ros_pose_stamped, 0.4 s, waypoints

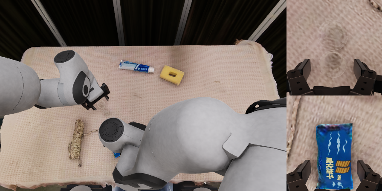R 230 89 24, -4 3 -100, -91 -41 3, 69. L 429 204 36, -14 -14 -98, -67 74 0, 64. Camera 157 -12 828, 37 1 -93, 1 -100 -1
right_pose: {position: {x: 0.2305, y: 0.0886, z: 0.0236}, orientation: {x: 0.838, y: -0.544, z: -0.025, w: 0.001}}
right_gripper: {position: 0.0691}
left_pose: {position: {x: 0.4291, y: 0.2040, z: 0.0361}, orientation: {x: 0.359, y: -0.928, z: 0.038, w: 0.093}}
left_gripper: {position: 0.0638}

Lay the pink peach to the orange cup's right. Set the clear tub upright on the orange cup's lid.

right_pose: {position: {x: 0.2343, y: 0.0762, z: 0.0951}, orientation: {x: 0.840, y: -0.542, z: -0.026, w: 0.003}}
right_gripper: {position: 0.0690}
left_pose: {position: {x: 0.4475, y: 0.2156, z: 0.0746}, orientation: {x: 0.317, y: -0.927, z: 0.057, w: 0.191}}
left_gripper: {position: 0.0850}
